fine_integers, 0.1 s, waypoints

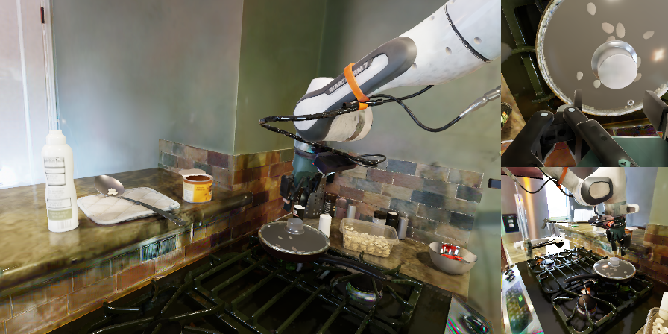R 595 -199 184, 16 -4 -99, 20 98 -1, 63. Camera 225 481 447, 61 -77 -21, -77 -63 8
59519,-19926,18398,2961,29601,-428,6268

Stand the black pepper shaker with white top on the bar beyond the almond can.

61169,-31382,20977,3974,25952,-1141,6198
